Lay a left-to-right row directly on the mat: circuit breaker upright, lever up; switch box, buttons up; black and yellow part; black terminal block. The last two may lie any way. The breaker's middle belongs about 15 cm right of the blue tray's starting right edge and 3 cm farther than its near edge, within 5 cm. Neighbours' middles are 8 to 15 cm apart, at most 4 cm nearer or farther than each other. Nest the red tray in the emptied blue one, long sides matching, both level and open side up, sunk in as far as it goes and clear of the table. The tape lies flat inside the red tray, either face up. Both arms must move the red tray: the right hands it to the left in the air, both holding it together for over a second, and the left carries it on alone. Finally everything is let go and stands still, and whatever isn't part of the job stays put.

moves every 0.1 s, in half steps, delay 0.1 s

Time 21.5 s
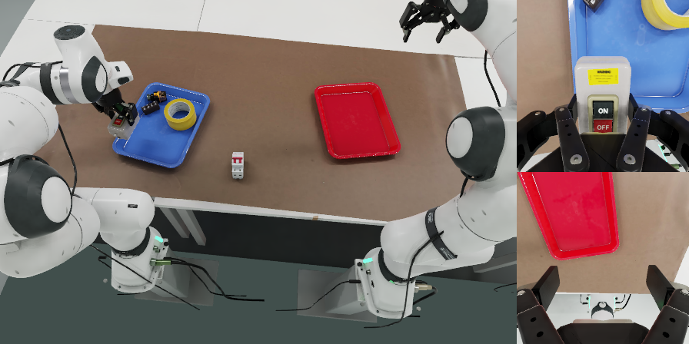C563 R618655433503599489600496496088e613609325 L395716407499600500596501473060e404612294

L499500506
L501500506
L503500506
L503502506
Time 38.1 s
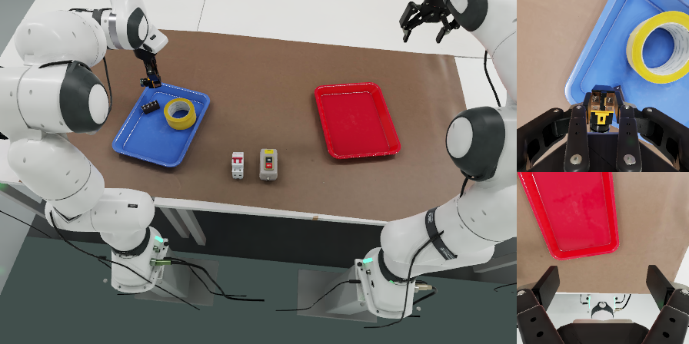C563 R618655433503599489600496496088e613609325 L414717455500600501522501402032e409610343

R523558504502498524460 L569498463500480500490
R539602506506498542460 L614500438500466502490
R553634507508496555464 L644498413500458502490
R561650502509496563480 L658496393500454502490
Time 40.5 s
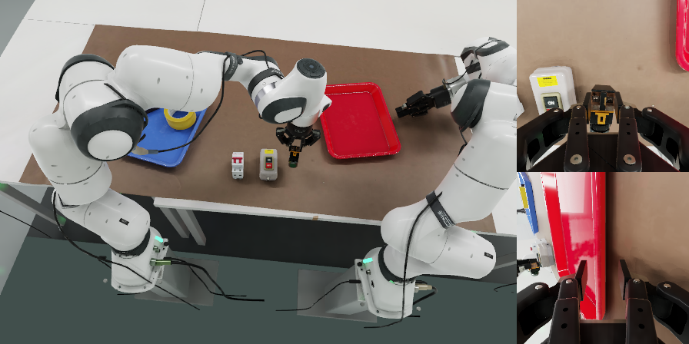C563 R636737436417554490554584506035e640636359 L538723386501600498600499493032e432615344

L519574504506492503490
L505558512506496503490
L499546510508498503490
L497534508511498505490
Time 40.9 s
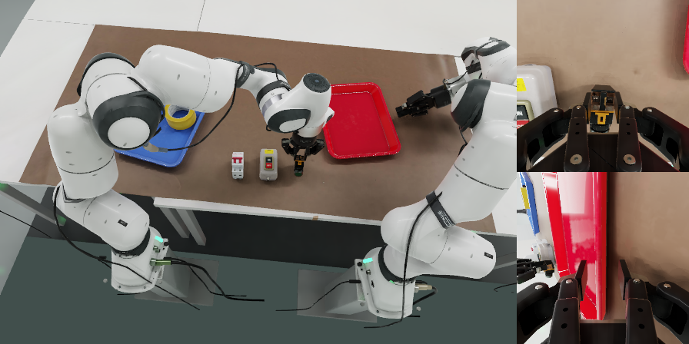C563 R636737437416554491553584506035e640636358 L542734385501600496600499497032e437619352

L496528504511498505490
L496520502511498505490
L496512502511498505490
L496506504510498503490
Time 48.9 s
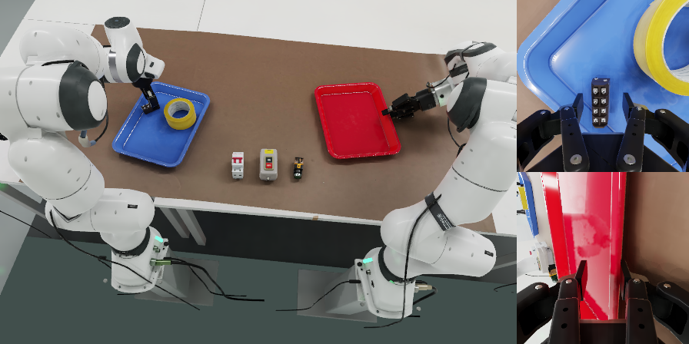C563 R624740435416554491554584506035e635632357 L406738444499600501553501415052e408610344

L500522504
L500518504
R500500500500500500464 L500516504500500498460
R500500500500500500464 L500512502500500498460
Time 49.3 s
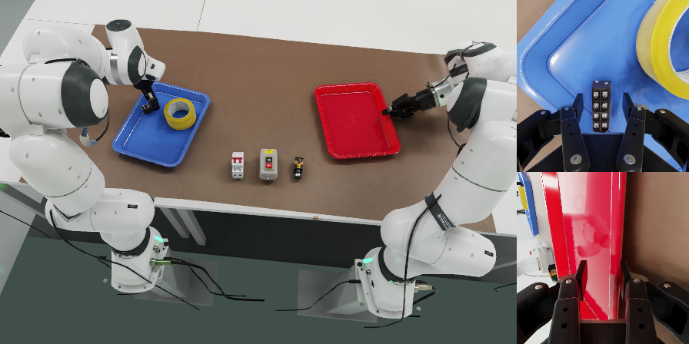C563 R624740435416554491554584506035e635632357 L406741445499600501553501415052e408611345

R500500500500500500465 L502508502500500498460
R500500500500500500481 L502502502500500498464
R500500500500500500488 L502500500500498498476
R500500500500500500488 L502500500500498498476
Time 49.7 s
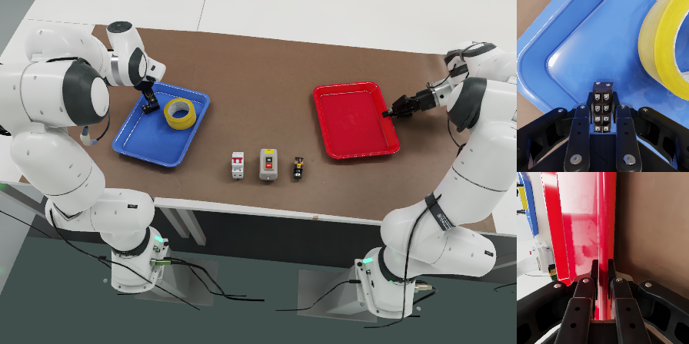C563 R624740435416554491553584506012e635632357 L406742445499600501552501415025e408611346

R500500500500500500488 L502500500500498498476
hold
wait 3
R500478500 L502472500
R500456500 L502444500
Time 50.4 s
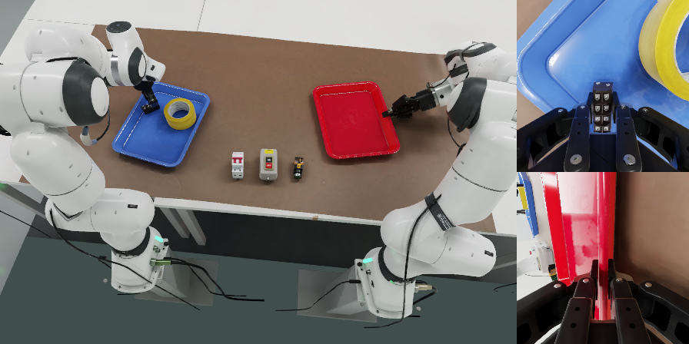C563 R624740435416554491553584506011e635632357 L406742445499600501553501415025e408611346

R500424500 L502404500
R500396498 L502366498
R500382496 L502360496
R501378494 L499370492
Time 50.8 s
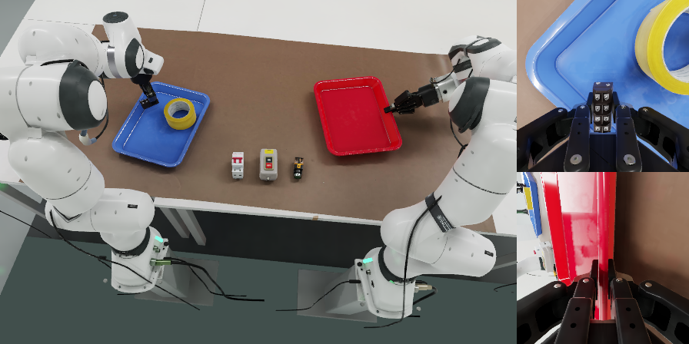C563 R624730437416554492553584508011e634629354 L406730446500600500553500415025e407609341

R501398492 L499412490
R503416490494500501490 L497450490
R503450490492500499490 L495476490
R505474489492500499490 L495486492
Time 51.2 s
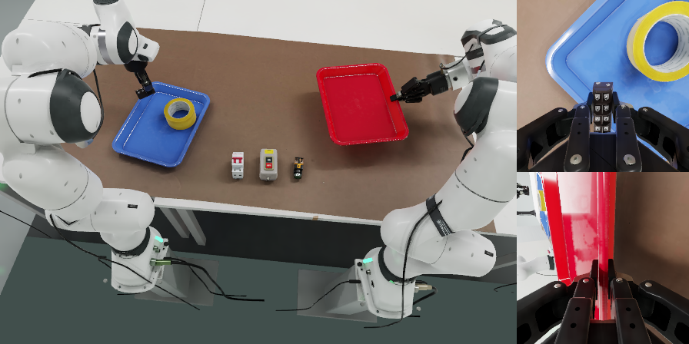C563 R623718437416554493553584508011e633624349 L407721446500600502553501415025e407608336

R505488489492498499490 L495486492
R505492489492498499490 L495486492
R505492489492498499490 L495486494
R505494489492498499490 L496484496
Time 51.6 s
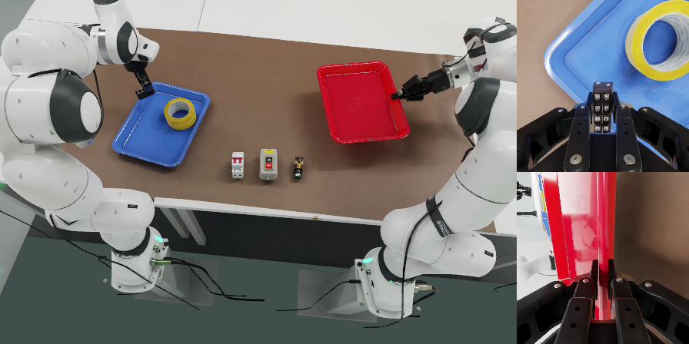C563 R623716437416553493553585508011e632624348 L407721445501600500553500415025e407608335

R505494491494498499490 L496486498
R507496493 L496490498
R506496497 L496496498
R504498500
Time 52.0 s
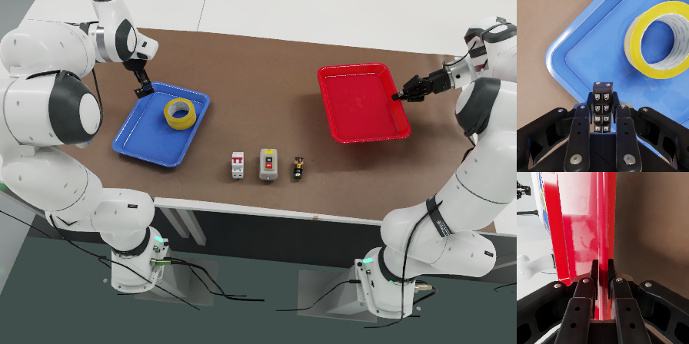C563 R624716435416553491553585505011e633624348 L407719445501600501553500415025e407608334

L496502498
L498504498
L498504498
L498504498
hold
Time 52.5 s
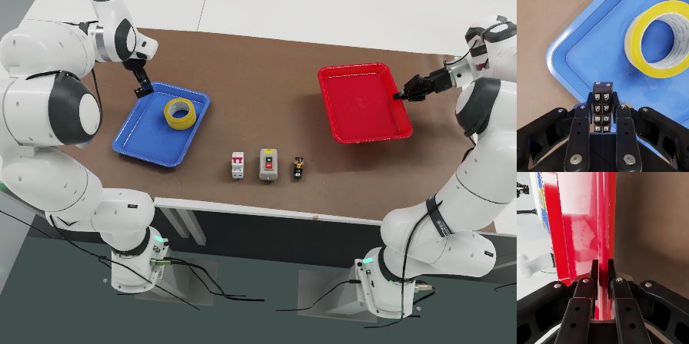C563 R624715435416554491553584506011e633624348 L406719445500600501553500415025e407608334

hold
hold
hold
hold
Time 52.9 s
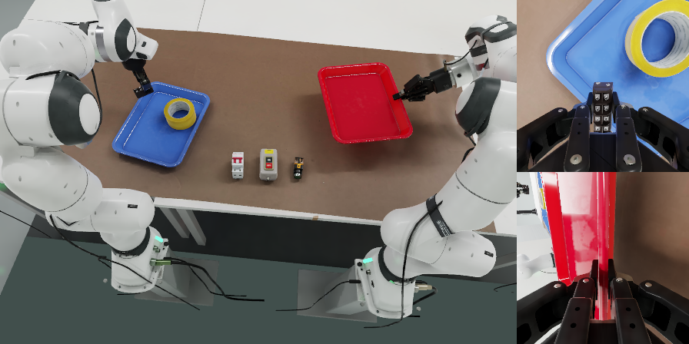C563 R624715435416554491553584506011e633624348 L406719445500600501553501415025e407608334

hold
hold
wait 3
R476502498500514502490 L541500488502494500490
R451500497500530502490 L578500474502488500490
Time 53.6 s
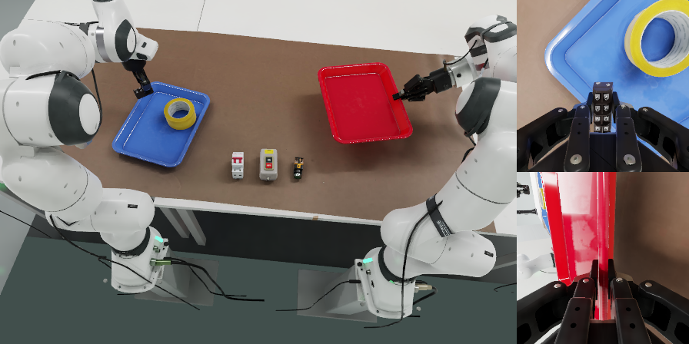C563 R624716435416554491553584505011e632623347 L406719445500600500554500416025e408608334

R421498494500548504490 L626498455502480500490
R396488489503564506490 L655494442502476500490
R399480478503562506490 L666492433504474500490
R413476471502556504490 L666490429504474500490
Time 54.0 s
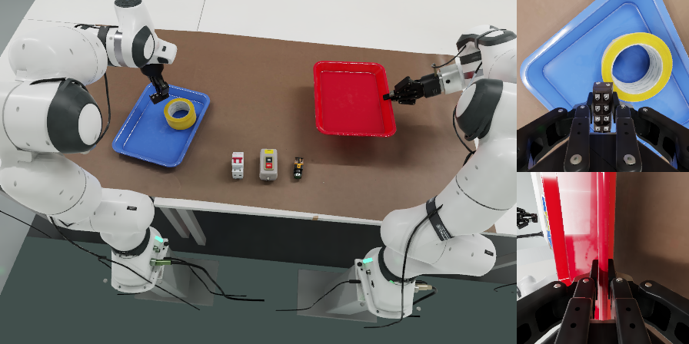C563 R615718437415552506552585495011e629619343 L424720439499600499562500422025e409607331

R445476472502538502490 L662492429504472498490
R474480481502526502490 L660494431504472496490
R493482491502518502490 L662494433504470496490
R500486502502516504490 L664496433501470494490
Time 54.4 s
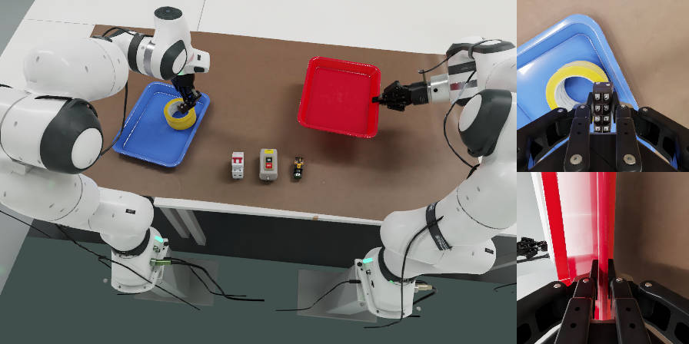C563 R606717433417552518551585488011e623612332 L448719429496600500572503431025e412607326

R501490508502514504490 L668496432501470492490
R501490508502512504490 L670494432499470492490
R502490504502510502490 L672494436499470490490
R500488500502506500490 L677492439497470490490
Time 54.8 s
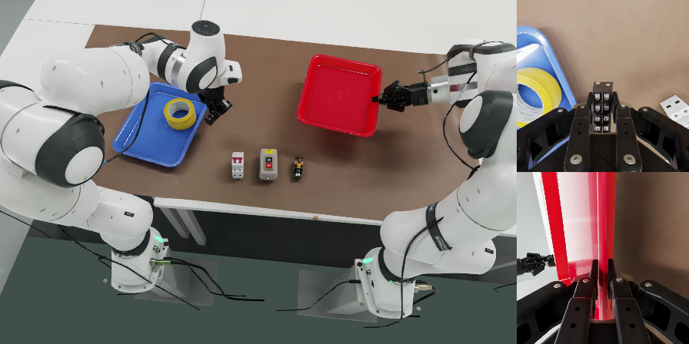C563 R606717434417551521549586486011e623612330 L472720418495600503582505443025e415607324

R500490498 L683496443495470490490
R500492498 L687500446493470491490
R498496498 L688506448491470493490
L686506451491472495490
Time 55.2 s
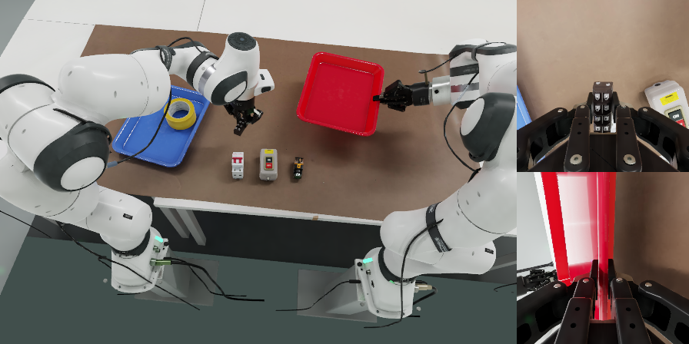C563 R606715434417551524549586485011e622611328 L496718408497600504590504457025e419608326

R498504502 L684508451492472497490
R498506502 L684506449490472497490
R500504504 L684508449490472497490
R500504504 L684508449490472499490
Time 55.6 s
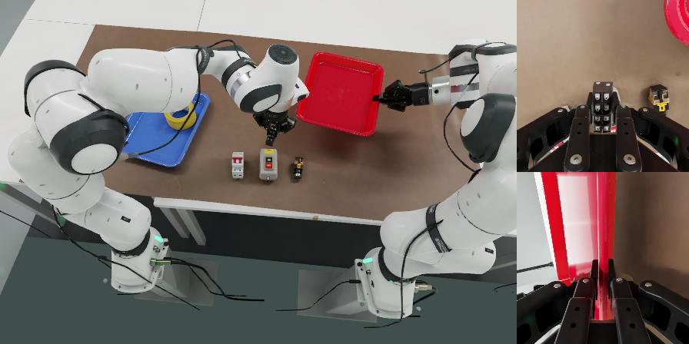C563 R606715433418551524549586485011e622611328 L524718397499600504596502473025e427611337

R502504504 L684518449490472499490
R502504504 L685526447490472499490
R502504504 L676544452490472499490
R500504504 L664558457490474499490
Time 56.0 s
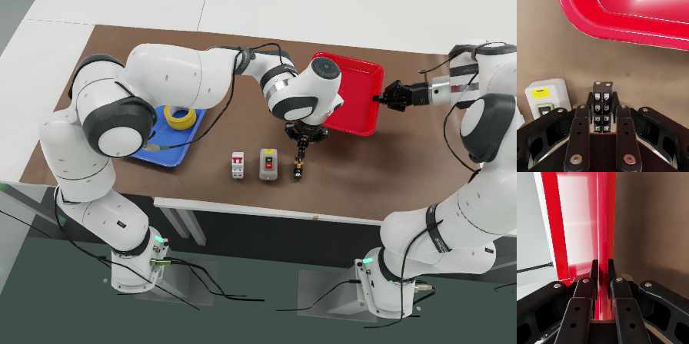C563 R606715433418551524549586485011e622611328 L546720389499600504599502485025e437618347

R500504502 L630572472490480501490
R500504504 L601580486492484501490
R500504504 L568576499492488501490
R500502504 L545568505494492501490
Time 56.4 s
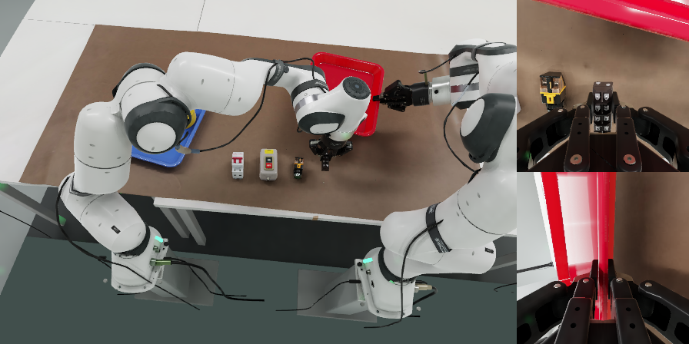C563 R606715433418551524549586485011e622611328 L564731382499600502600501496025e451629355

L531554511496496500490
L523544512
L521534510
L521530508
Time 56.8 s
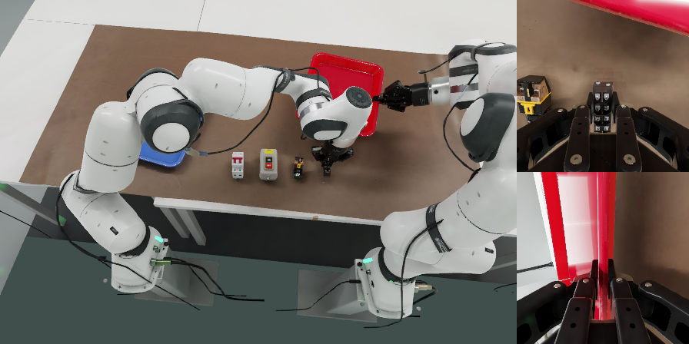C563 R606715434418551524549586485011e622611328 L565739382498600501600503497025e455633357

L519522506
L519514506
L519510506
L517508506
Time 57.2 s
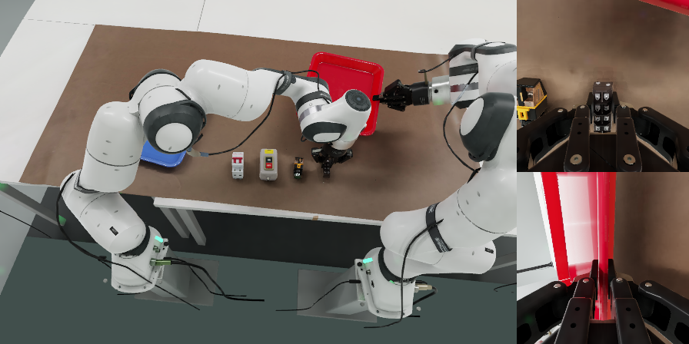C563 R606715434418551524549586485011e622611329 L566741382498600501600503497025e456634358

L517506506
L517506506
L517506506
L515506505
L508506501
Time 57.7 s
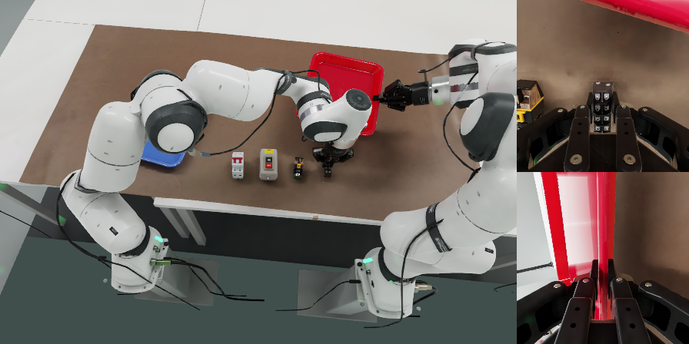C563 R606715434418551524549586485011e622611329 L567741383498600501600502497025e456635358

L504502500
hold
L498496498
L496496498
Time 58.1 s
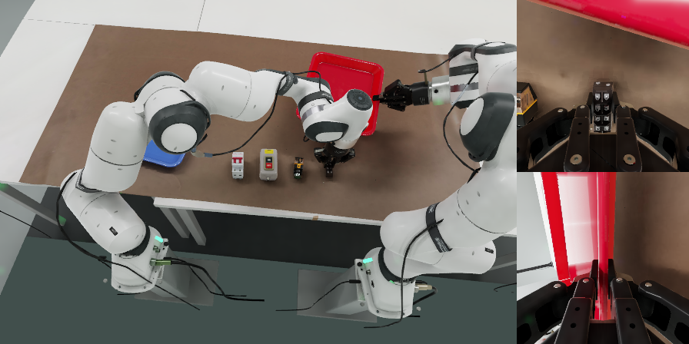C563 R606715434418551524549586485011e622611329 L568742383499600500600501498025e457636359

L494496499
L494496499
L494496499
L494496499
L494496499
L494496499
L494496499500500500518
L494496499500500500518
L494496499500500500518
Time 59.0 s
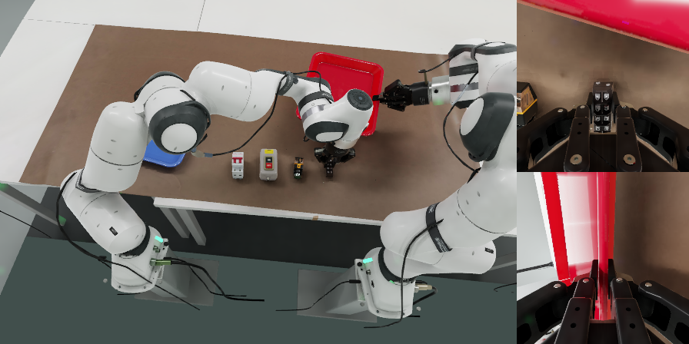C563 R606715434417551523549586485011e622611329 L568742383499600500600501498030e457636359

L494498499500500500512
L494500499
L494504499
L494504497
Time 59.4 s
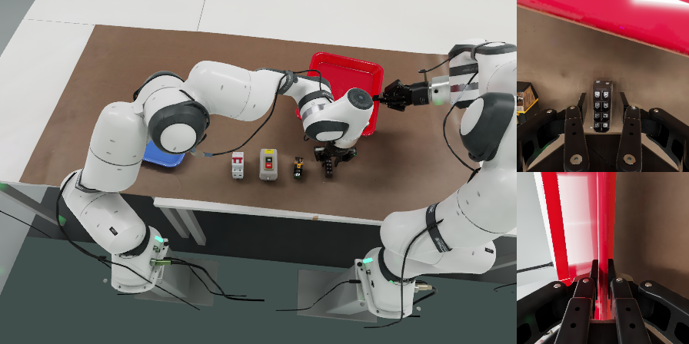C563 R606715434417551523549586485011e622611329 L568741383499600500600501498043e457636358

L496504498
hold
hold
hold
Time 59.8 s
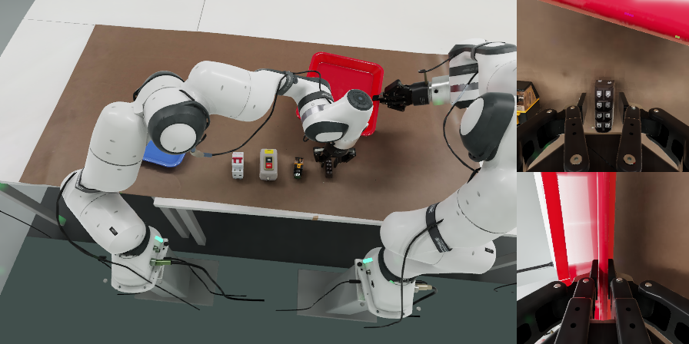C563 R606715434417551523549586485011e622611329 L568742383498600500600502497043e457635358

L500466500
L500434500
L465408512
L430390523498504500500
L381412538496508500500
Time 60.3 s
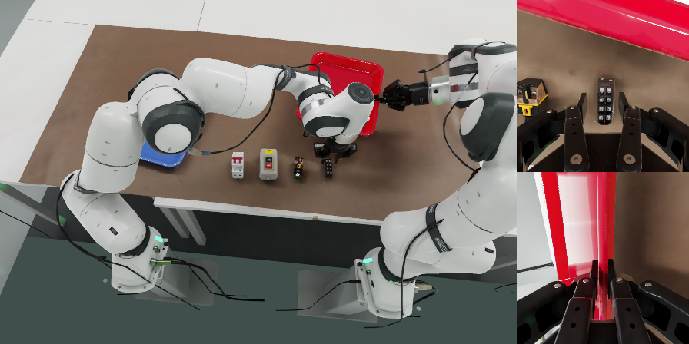C563 R606715434417551523549586485011e622611329 L566734385499600501600501498043e453632356

L344440548496510500500
L320470551498512500500
L316488551500512500500
L318496547500512498500
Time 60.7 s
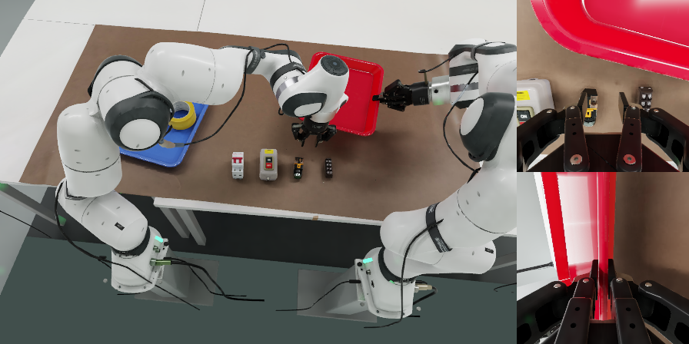C563 R606715434417551523549586485011e622611329 L541723396498600500600502494043e438619350

L324498544502512498500
L328496544502512498500
L330496548504512498500
L334494549504512498500
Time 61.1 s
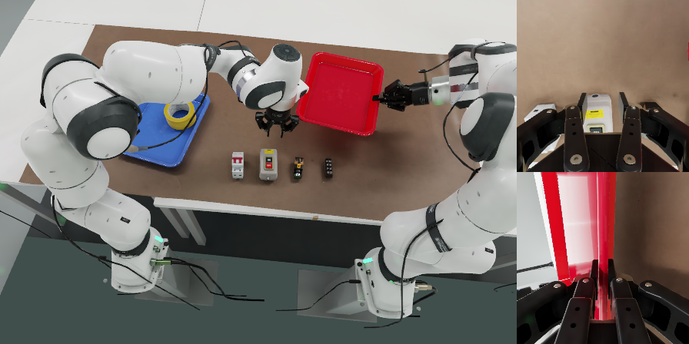C563 R606715434417551523549586485011e622611329 L517724403497600499599502490043e427612341

L336492551504512496500
L341492553504512496500
L343492554502514496500
L345492554502514496500
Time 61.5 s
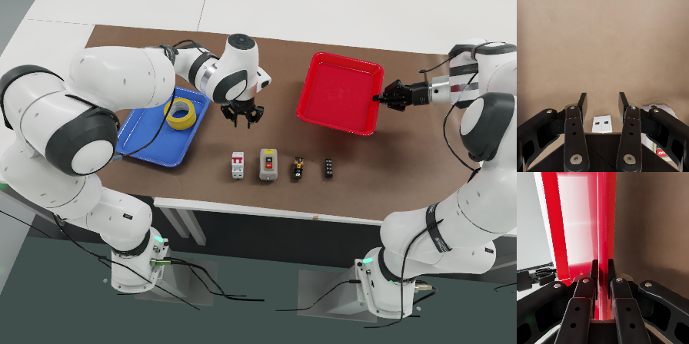C563 R606715434417551524549586485011e622611329 L489724413497600499599503486043e419608331

L347492556502514496500
L349492558504514496500
L349494560504514496500
L351494560504514496500
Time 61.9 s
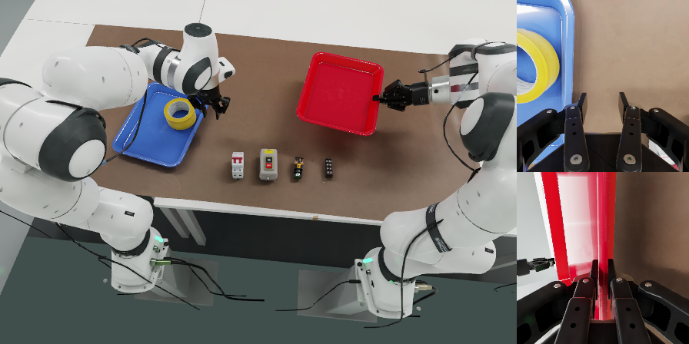C563 R606715434417551524549586485011e622611329 L462724422498600499598502481043e414607326

L352496562502514498500
L354500563502514498500
L356504565504514500500
L385512558504514502500
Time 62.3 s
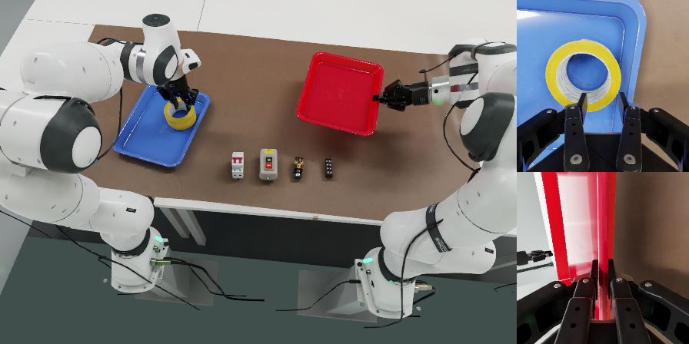C563 R606715434417551523549586485011e622611329 L437724430500600499597500477043e411607326

L413522549502512502500
L456522539500512504500
L485520532500510504500
L501514528501510506500
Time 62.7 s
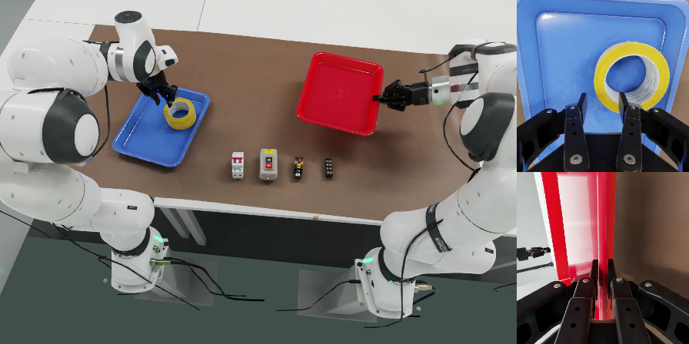C563 R606715434417551524549586485011e622611329 L422725434501600500597499475043e409607327

L505508526501508506500
L505506526503508506500
L505504526503508506500
L506504523500508504500
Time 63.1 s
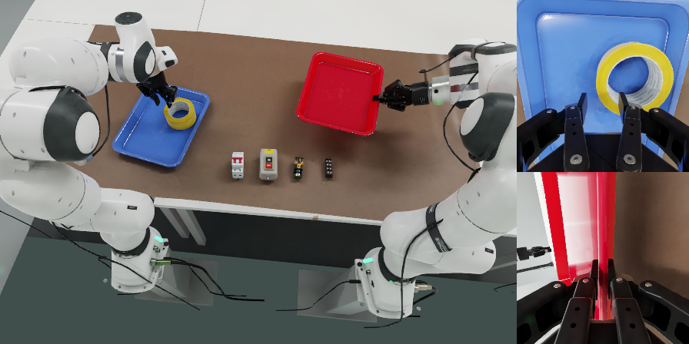C563 R606715434417551523549586485011e622611329 L422726435500600501596500473043e409607328

L508504519500506502500
L506502516
L503500510
hold
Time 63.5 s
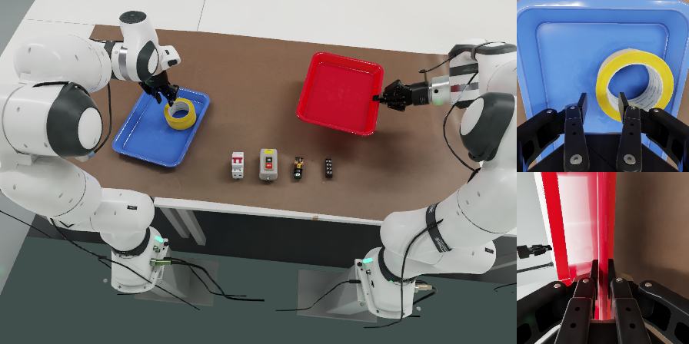C563 R606715434417551523549586485011e622611329 L423727437499600501596501471043e410607331

hold
L500496496
L499498494
L499498494
L499498494
L499498494
L499498494
L499498494
L499498494
R472500503 L499518494
R442500506 L497540492
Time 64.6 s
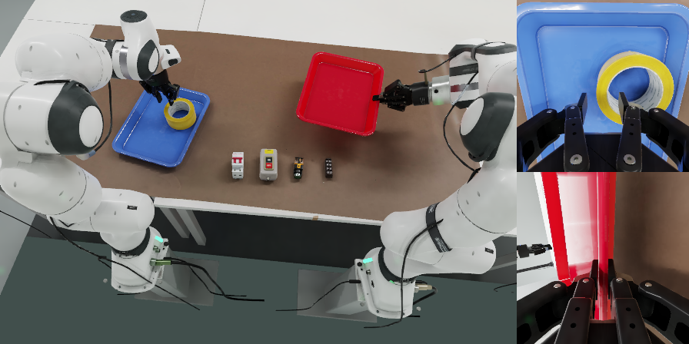C563 R605715434417551523549586485011e621611329 L423727438499600501596501471043e410608332

R403500512 L497556494
R375500519 L500566498
R356498523502506500490 L500564502
R349494522502506500490 L501560506
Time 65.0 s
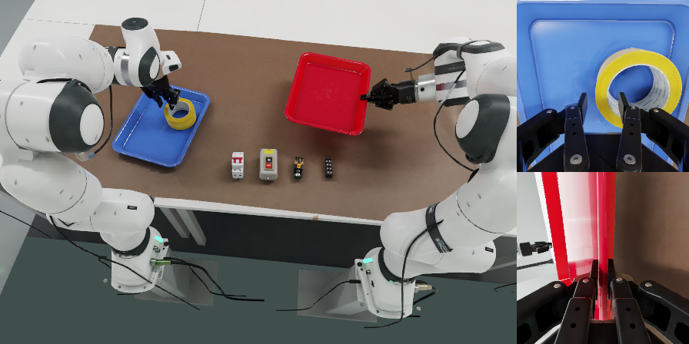C563 R590716436416551521549586487011e619611330 L422733436499600501596501471043e410608334

R353492517500508500490 L501544506
R359490517500508500490 L501528506
R363490518500508500490 L501518506
R363490520502508500490 L501512506
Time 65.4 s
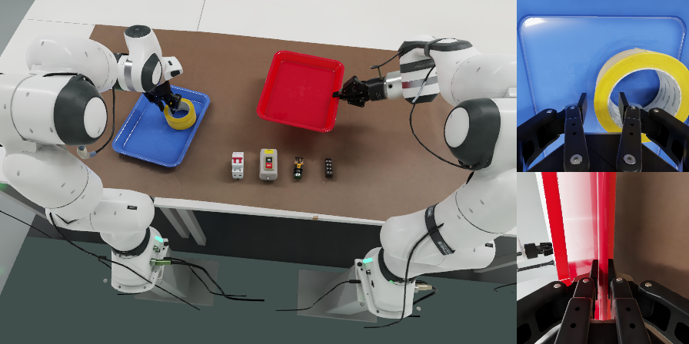C563 R566716439416551520549586487011e614611330 L423738436499600500596501471043e410608337

R362490522502508500490 L501510506500500500460
R360492527500508500490 L501510506500500500460
R363492532500508500490 L500510504500500500460
R367496538500508502490 L500508504500500500473
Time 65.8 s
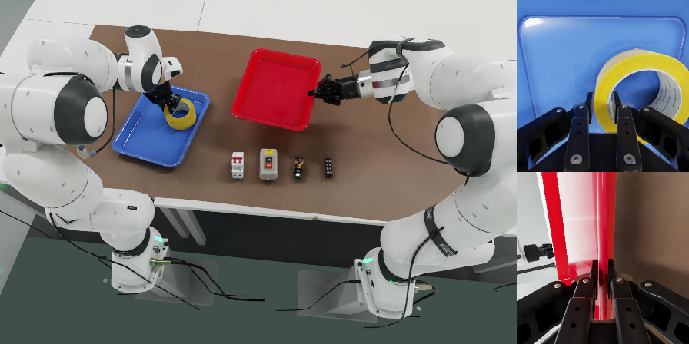C563 R548715439417552521550586487011e609611330 L423738436499600500596501471024e410608337

R386502540500508502490 L500508504500500500479
R402508540498506502490 L500508504500500500479
R437510537498506502490 L500482504500500500479
R467508534498508504490 L500454504
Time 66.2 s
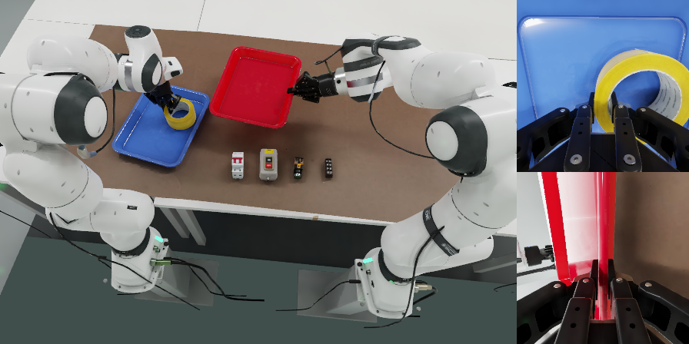C563 R529715441417552521551585487011e605613333 L423738436499600500596501471021e410608337

R487504529500508504490 L500410504
R495502525500508502490 L500368502
R496500523502508502490 L500334498
R496498523502508502490 L499320494
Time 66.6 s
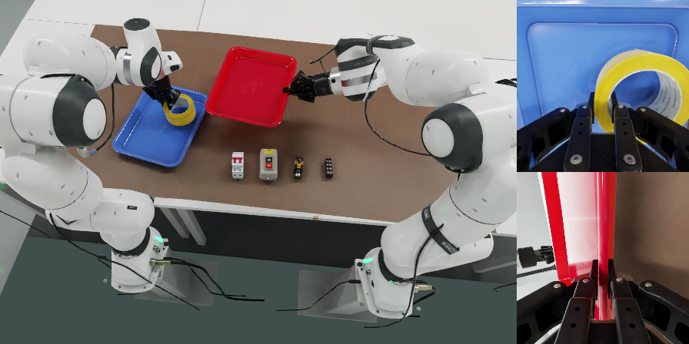C563 R528715442417552521550586486011e605614335 L423728438499600500596501471021e410608333

R496500517 L497338488
R493504511 L497364486
R494504505 L494410484
R498504502 L495444486
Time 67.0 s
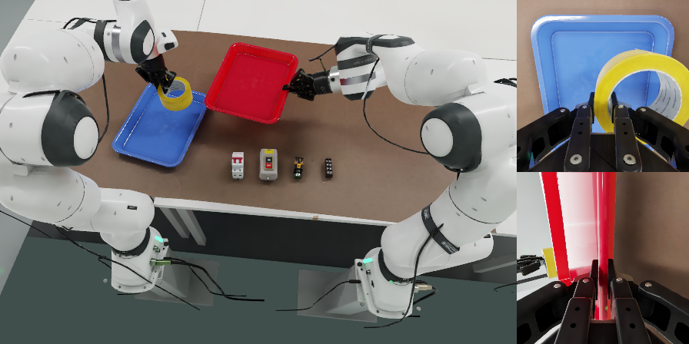C563 R527715444417551524549586485011e604614336 L423710439499600501596502471021e409607325

L495466486
L495472488
L497472488
L497472488
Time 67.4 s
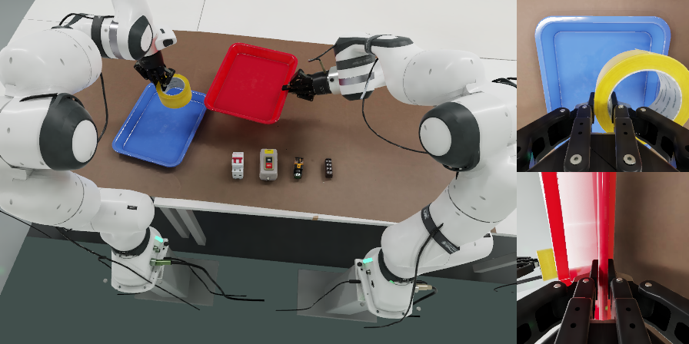C563 R528716445417551524549586485011e604614336 L423709438499600501596501471021e409607324

L497474490
L499478492
L499484494
L502494496
